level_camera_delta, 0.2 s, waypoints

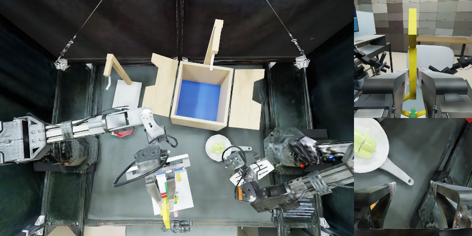R 268 754 -21, 19 77 61, 70 -54 46, 50. L -30 470 -128, 22 2 -97, -98 0 -22, 9. Camera 881, -2 98 17, 100 2 0

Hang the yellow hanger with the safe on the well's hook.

R502494520530509502500 L499495500499500498491
